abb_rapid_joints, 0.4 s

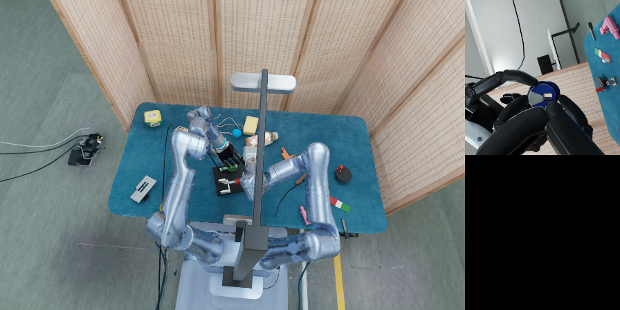R joints 105 -77 50 -113 -119 -102 117, 337 0 290, -13 50 -85, 99 -1 -16, 32, tips -31 98 112, -52 123 135, -52 87 95, -55 85 65, -70 83 53. L joints -118 -72 50 -60 -42 -69 -27, 343 0 290, -27 -96 -2, 29 -6 -96, 37, tips 23 98 119, 45 124 139, 38 76 82, 48 74 63, 62 70 51. Camera -155 32 1297, 47 2 -88, 8 -100 2
T_ROB_R: MoveAbsJ [105.4,-76.7,50.0,-112.8,-119.3,-102.0,116.7], vmax, fine, tool0;
T_ROB_R: g_MoveTo 32.1;
T_ROB_R: Set_thumb [-31.4,98.2,112.0];
T_ROB_R: Set_index [-51.7,123.0,134.6];
T_ROB_R: Set_middle [-52.5,86.9,95.0];
T_ROB_R: Set_ring [-55.1,84.7,64.8];
T_ROB_R: Set_little [-70.4,82.8,53.1];
T_ROB_L: MoveAbsJ [-117.9,-71.8,50.1,-59.6,-42.5,-69.3,-27.4], vmax, fine, tool0;
T_ROB_L: g_MoveTo 36.9;
T_ROB_L: Set_thumb [22.6,97.9,118.8];
T_ROB_L: Set_index [44.7,124.0,139.2];
T_ROB_L: Set_middle [38.2,76.0,82.4];
T_ROB_L: Set_ring [48.3,74.5,63.3];
T_ROB_L: Set_little [62.3,70.0,51.2];

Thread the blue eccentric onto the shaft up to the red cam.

T_ROB_R: g_MoveTo 0.4;
T_ROB_R: Set_thumb [-31.3,98.3,111.9];
T_ROB_L: MoveAbsJ [-116.5,-71.5,50.3,-59.3,-42.3,-70.0,-26.4], vmax, fine, tool0;
T_ROB_L: g_MoveTo 43.6;
T_ROB_L: Set_thumb [22.7,97.7,119.1];
T_ROB_L: Set_index [44.7,123.2,139.1];
T_ROB_L: Set_little [62.3,70.0,51.1];
